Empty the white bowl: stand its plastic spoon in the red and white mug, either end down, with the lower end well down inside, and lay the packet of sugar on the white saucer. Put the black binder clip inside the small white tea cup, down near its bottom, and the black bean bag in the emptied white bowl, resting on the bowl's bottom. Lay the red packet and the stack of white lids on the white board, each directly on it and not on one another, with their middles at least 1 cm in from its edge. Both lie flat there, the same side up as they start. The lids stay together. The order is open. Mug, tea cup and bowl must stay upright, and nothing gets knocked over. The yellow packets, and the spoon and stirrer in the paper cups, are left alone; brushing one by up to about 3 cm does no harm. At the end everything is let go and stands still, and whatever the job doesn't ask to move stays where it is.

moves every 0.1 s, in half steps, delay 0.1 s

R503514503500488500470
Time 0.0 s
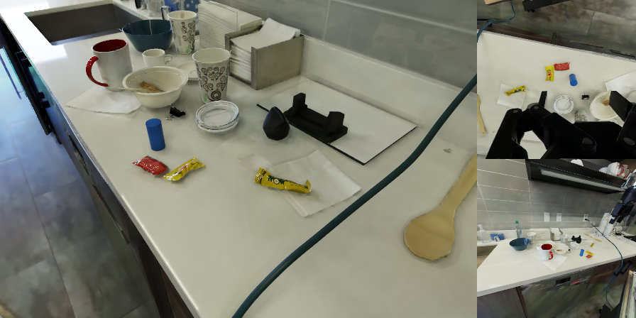C539 R443517351511599508426503567085e370460245

R508528507500478500470
R513546511502464501473
R520560516502454501483
R524566517502448501493
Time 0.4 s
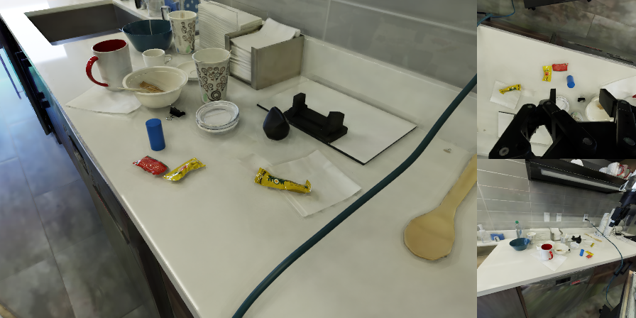C539 R443522351508599510418502557055e373459244

R524568517502446501500
R526568518503444499500
R526568518503444499500
R525568519503444499500
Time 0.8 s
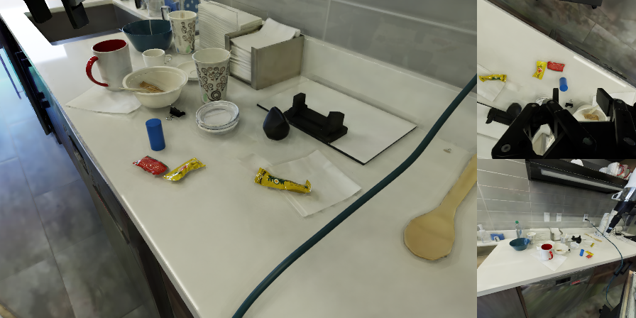C539 R446531353505599512407500536055e378457244

R523568519503444499500
R525568519501444498500
R525568519501444498500
R525566519501444498500
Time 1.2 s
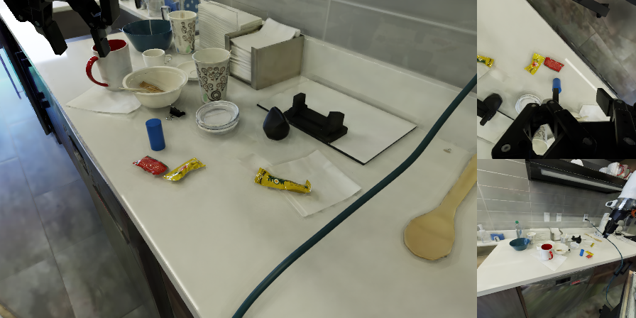C539 R448541355501599514400499510055e386454245

R525568519503444499500
R527568520503444499500
R528568518503444499500
R528568518501444498500
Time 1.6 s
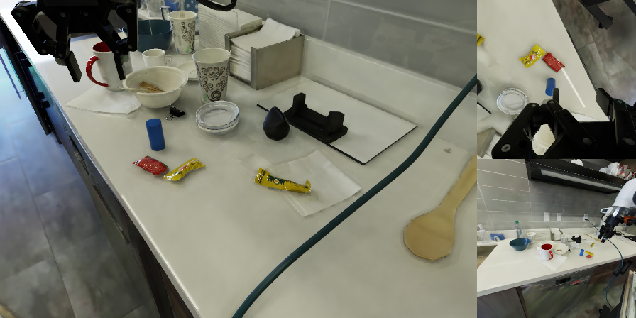C539 R451552357495599515402499479055e395450250

R528568518501444498500
R527570520501444496500
R529570519501444496500
R531568520501446496500
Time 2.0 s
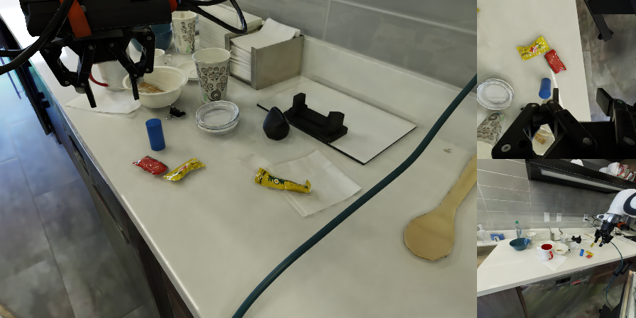C539 R453561359491599514410498457055e403446257

R534568518501446498500
R536564519501448498500
R535558521501452498500
R531544520501462498500
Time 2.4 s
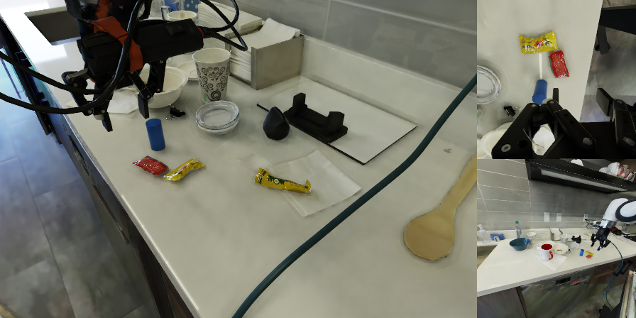C539 R455572360487598512426498432055e411444267

R528536518501470496500
R524530517501476496500
R522526516503480499500
R520522516503484499500
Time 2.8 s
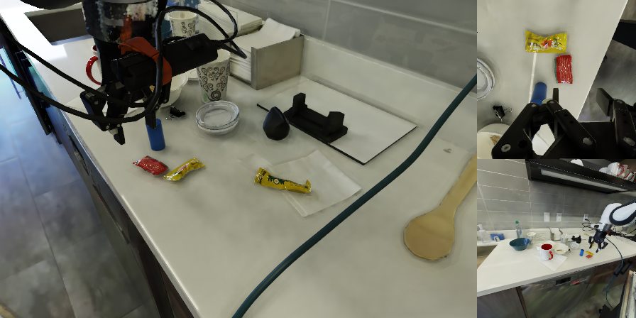C539 R457577361486599510435499424055e415442274

R519514513503490499500
R519512513501492498500
R517512512503492499500
R517516512503492499500
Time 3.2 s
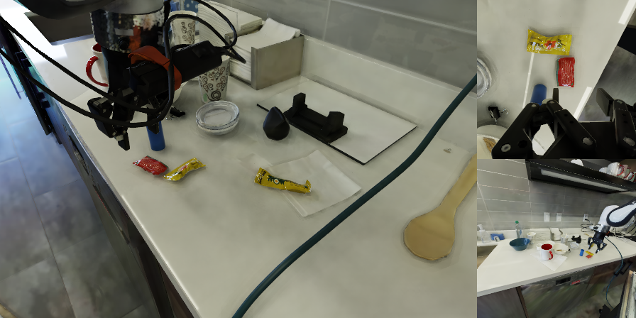C539 R457580361485598509439498421055e416442278

R515514512503494497500
R515510512501496496500
R513504511
R513500511
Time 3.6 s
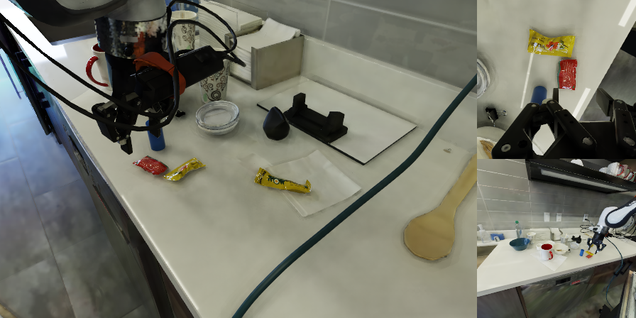C539 R458582362485599508441498419055e417442281

R513498511
R513498511
R510498508
R507500505
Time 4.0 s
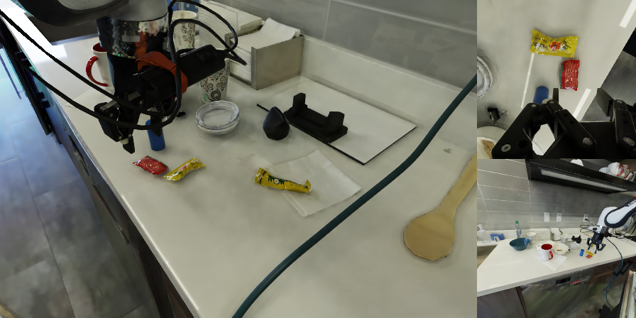C539 R459582363486599509442499419055e417442282

R504500501
hold
hold
hold
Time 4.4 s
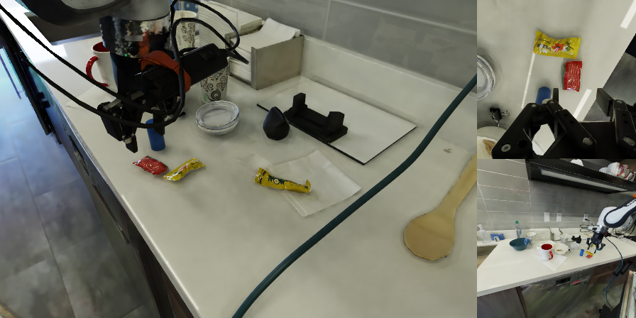C539 R459582363486599509442500419055e417441284

hold
R499524502
R499544504
R497554501
R499560496
R500554494
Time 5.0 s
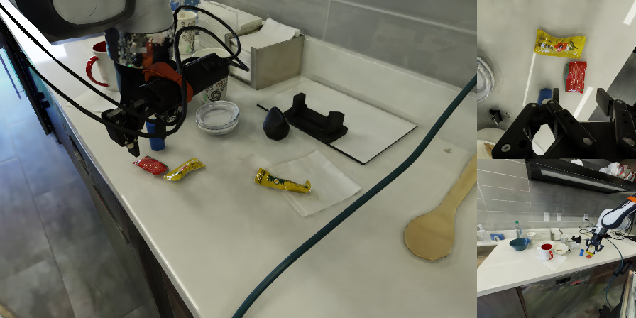C539 R459587364485598511441500419055e418441290

R501546492496500499500
R501538492
R502530494
R503520497
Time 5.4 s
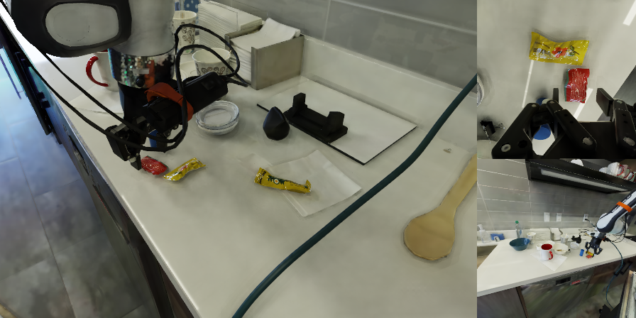C539 R459593364485598511441500419055e416442300

R503518499
R503518499
R501520498
R501518498
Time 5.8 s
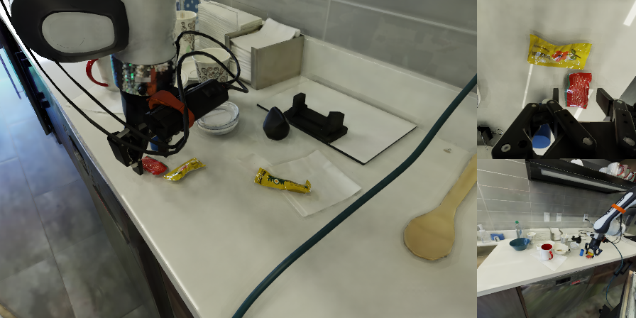C539 R459596364485598511441500419055e415442305

R501512498
R498508499
R497504501
R495502502
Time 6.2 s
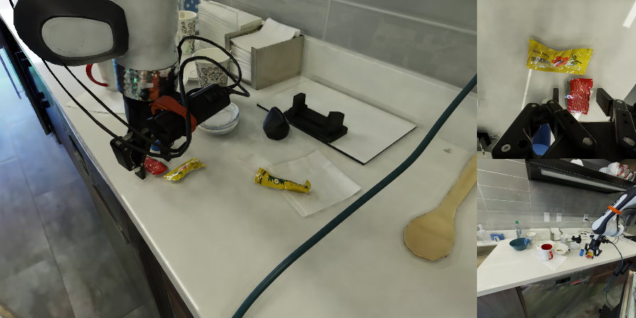C539 R460597363486599510441500419055e413443309

R495502502
R495500502
hold
hold
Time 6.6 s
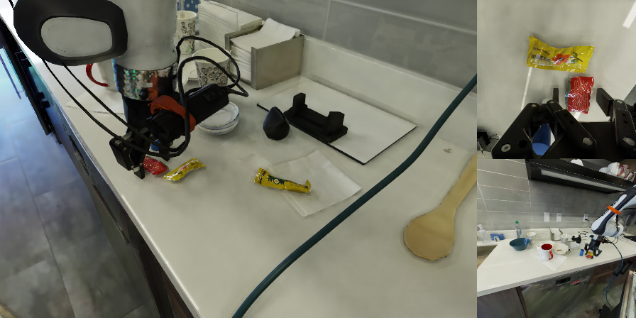C539 R459597364486599510442500419055e413443309

hold
hold
R501500498500502500460
R498500499500500500460
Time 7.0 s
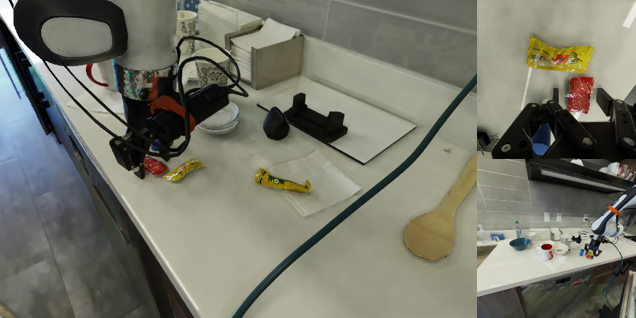C539 R459597364486599510441500419053e413443309

R498500499500500500460
R498500499500500500460
R500500500
hold
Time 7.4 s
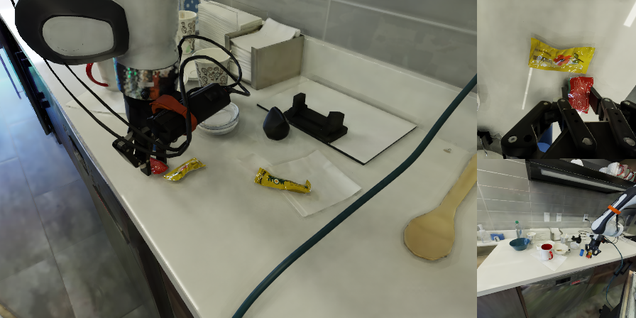C539 R460597364486598510441500419031e413443309

hold
R501500498500500500514
R502466501500504500500
R502430501500508500500
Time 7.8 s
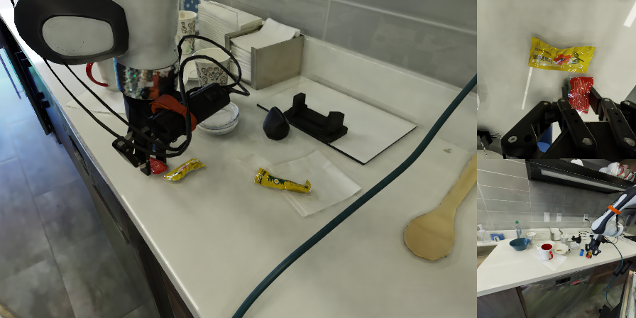C539 R460597364486599510441500419035e414443307

R506384508502522501494e538490301
R500348517509536505487e522494270
R513328530513544507489
R527324539513546507500
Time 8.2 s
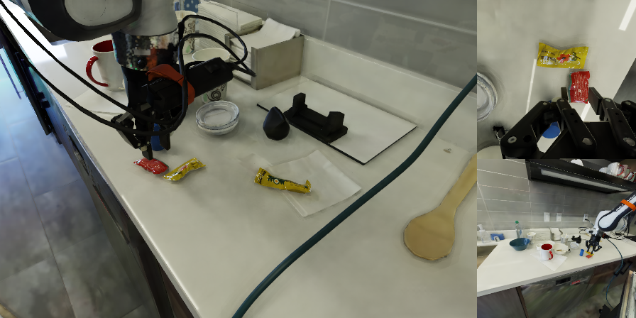C539 R463585365490599507434498425033e417441293

R540362544509542505500
R547402546503536503500
R551438548497532503500
R534468535494522504500
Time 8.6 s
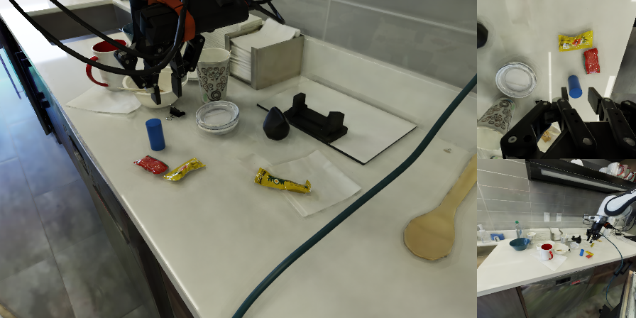C539 R470564372491598517420503440032e416442277

R540488544492522504500
R548502551492524504500
R561508562492528504500
R552510550492522504500
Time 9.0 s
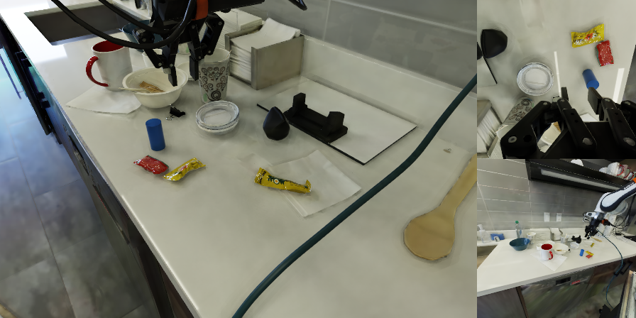C539 R478560379492598518413502451032e416441285

R558516552493522502500
R561520555493522502500
R572520561493526502500
R559518550494518500500
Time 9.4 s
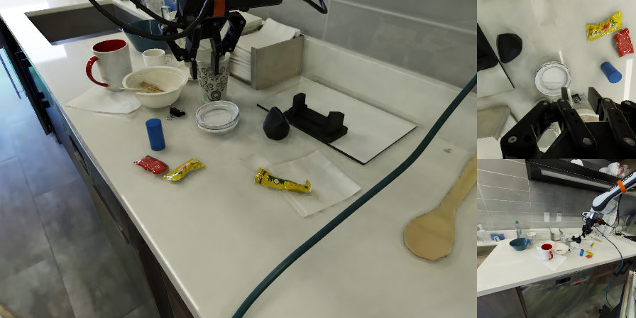C539 R487561386493598519407501464032e416442300

R562520552494518500500
R563518556494518500500
R572518561496522501500
R562514547496516501500
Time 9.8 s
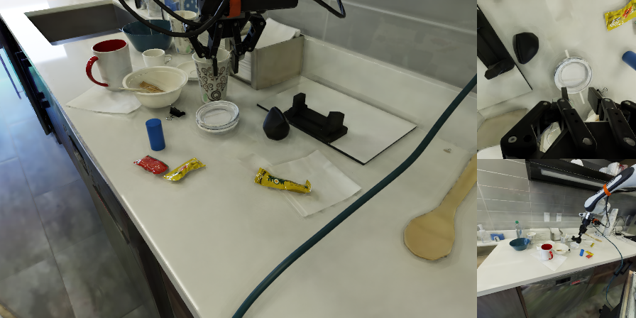C539 R495563394496598519403501474032e416445314

R566516549495518502500
R565518555495520502500
R573516564497524503500
R560514553496520501500
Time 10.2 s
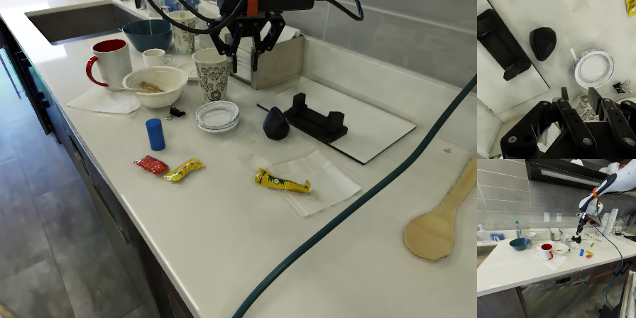C539 R504565401498598519401501484032e417451327

R561516555495522502500
R563516561497524503500
R571516570499528504500e542564568
R558512557497522501500e536554553
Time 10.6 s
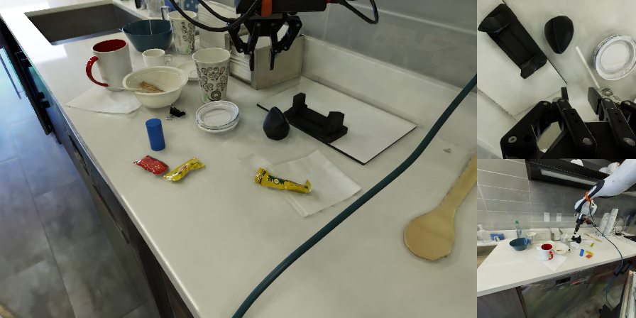C539 R512567407499598518400501493032e420457335

R562516558497522503500
R563518561499524504500
R571520570499528502500
R558516559499522502500
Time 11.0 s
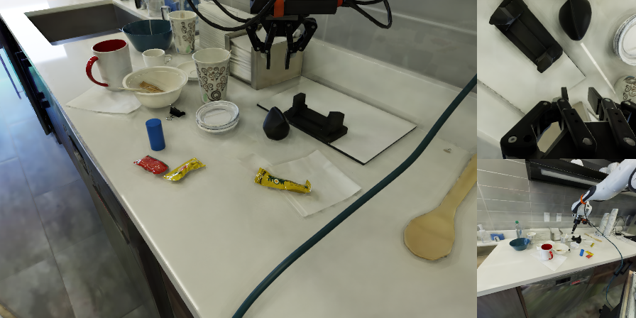C539 R521570414501598518400500505032e425464342

R558526559497522501500
R558534563499524502500
R565540568499528502500
R552534557499522502500
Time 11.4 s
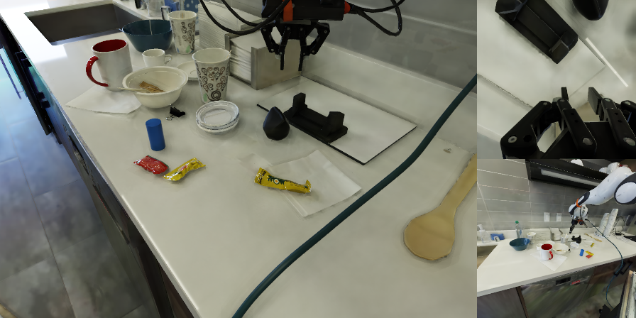C539 R530575422504598517402500518032e431475349

R546546550499522502500
R538554547499522502500
R535556544499522502500
R528546540499518502500
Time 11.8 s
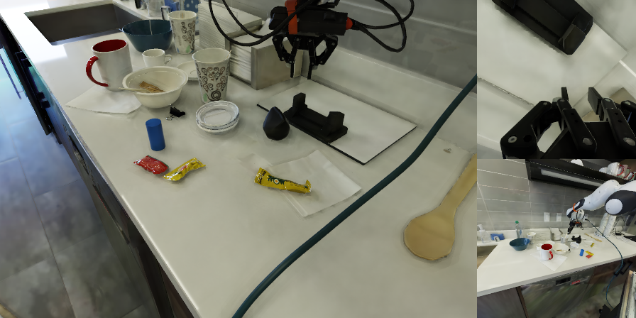C539 R536583427505599517404500529032e436485353

R520540533499512502500
R512532526500508500500
R507526522502506501500
R503520520
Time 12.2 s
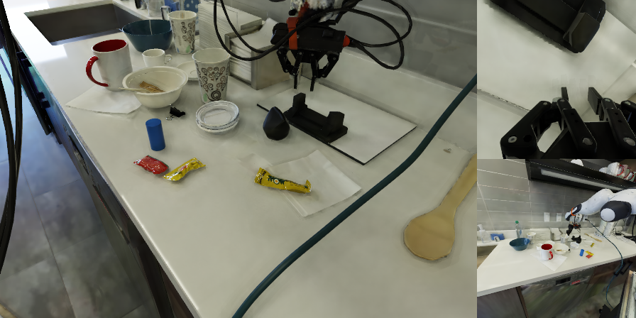C539 R538590428505599515406500533032e439491355

R504516518
R506510519503504499500
R506508519
R508508520
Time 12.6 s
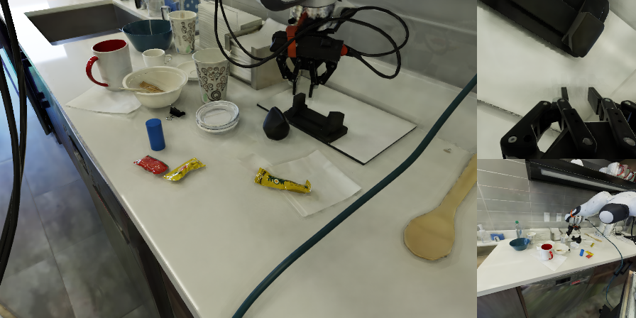C539 R538594428504599515406499534032e440494355

R506510519
R507508517
R507502517e510508497
R507500517
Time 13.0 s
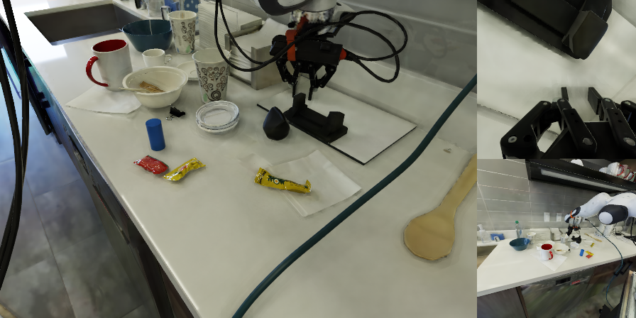C539 R538595429504599515406499534032e440495356

R505500515
R504500512
R503500510
R501500509
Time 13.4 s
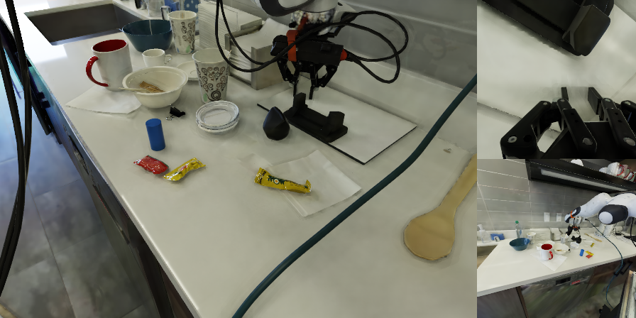C539 R539595430505599517406499535032e441495355

R500500506
hold
hold
hold
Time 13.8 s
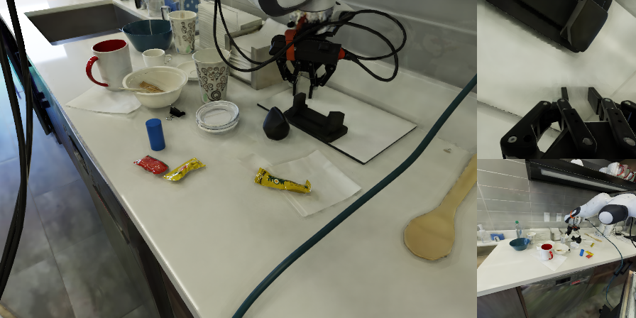C539 R538595431506598516406499535032e441495355

R503500499498500499514
R503500499498500499514
R503500499500500500512
hold
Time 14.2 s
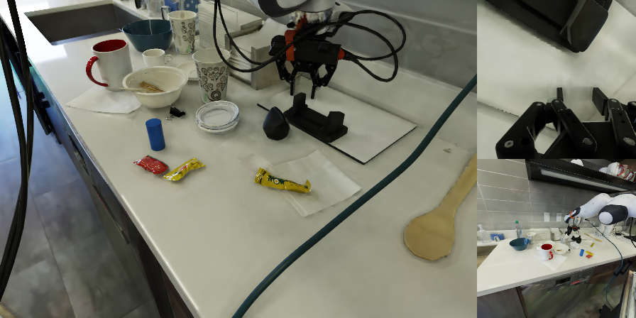C539 R538596431506599516406500535046e441495355

R503496499
hold
hold
hold
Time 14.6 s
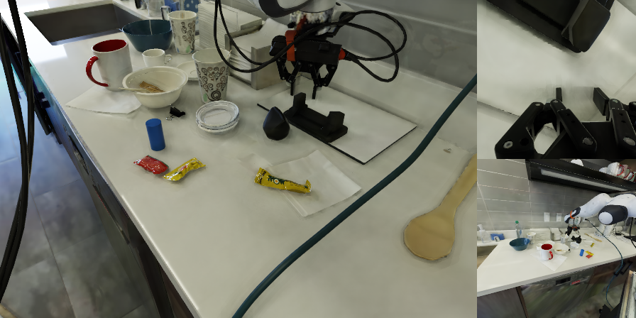C539 R539595431506599516406500535047e441495355

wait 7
R496466499500498500508
R495432496500494500508
R470402477499480502505
R441382456497464501500
R419402435497458503500
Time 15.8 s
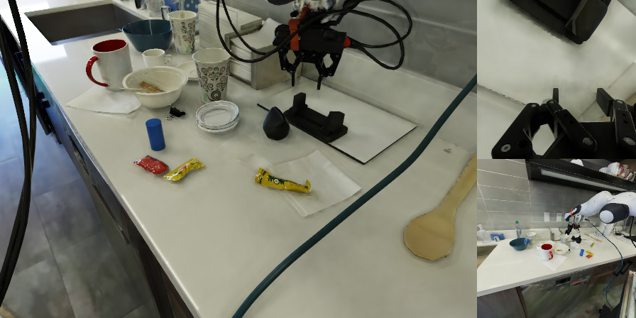C539 R540588431507598517405501531055e440492354

R399430420498458506500
R389458412498460506500
R407482427498472506500
R409492428499472504500
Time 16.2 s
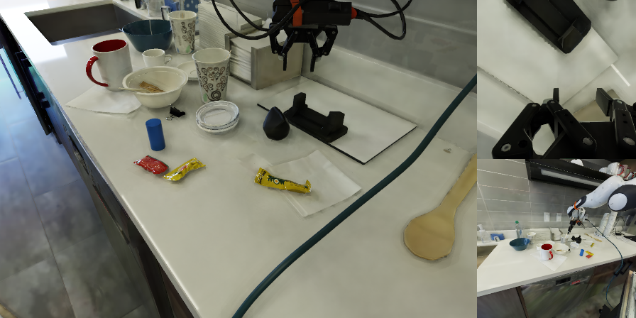C539 R531576424503598517401500513054e434478350

R410496426498470499500
R403498419498464499500e456406432
R419496435500472500500e466422439
R414496436502472501500
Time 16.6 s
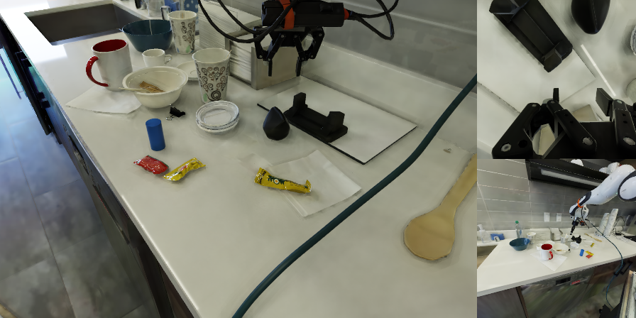C539 R521576415499599515400499498054e429468344

R409496432504468499500
R401498427503464499500
R415498440503472499500
R411498441502470501500
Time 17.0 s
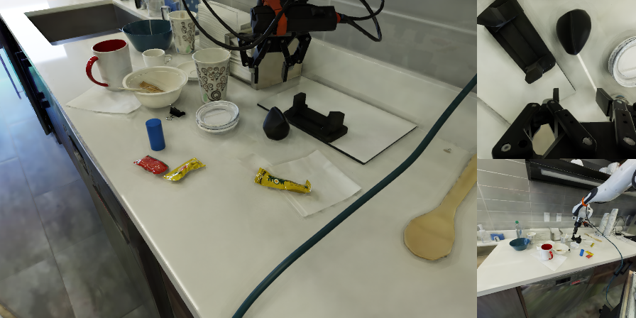C539 R514576408497599516401499486054e426461338

R408498436503468499500
R402500429503464499500
R417500441504472499500
R413498440504470499500
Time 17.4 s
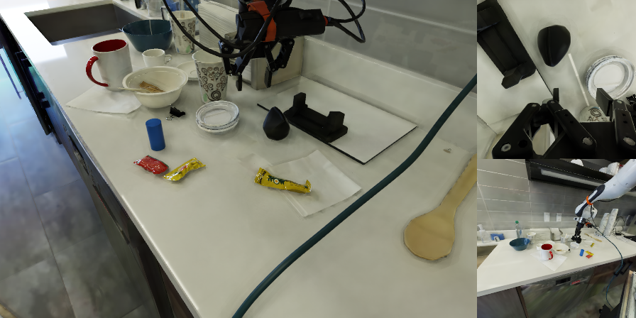C539 R504576400495599515404499472054e422454330

R410498436504468499500
R402500429503462499500
R418498444503470499500
R414498442504470499500
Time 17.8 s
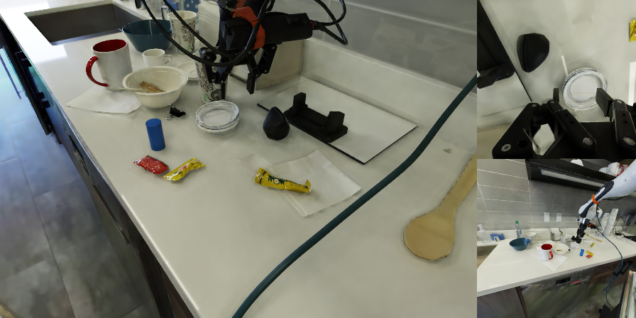C539 R495576392492599513409499459054e420449323

R412498437504468499500
R403500428504464499500
R419500442504470499500
R414500442506470500500
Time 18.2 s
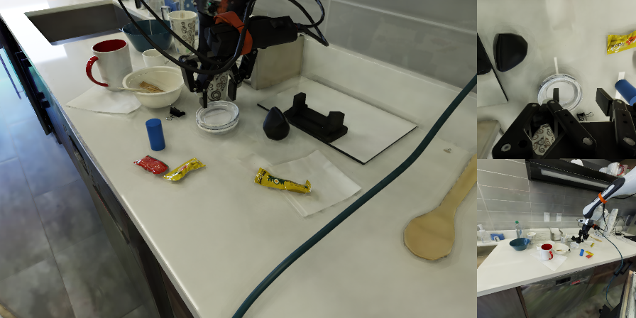C539 R487576385490599512415498447054e418445314

R411500439506466500500
R403504432504462499500
R419502446504470499500
R416504445506470500500
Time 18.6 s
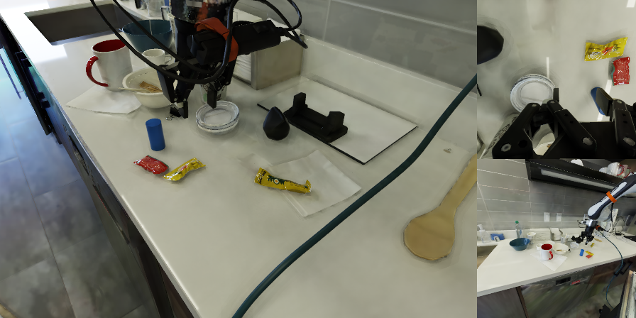C539 R479576378489599510422498437054e416443306

R415506447506470500500
R416508445506468500500
R425506454506474500500
R433508462507476498500
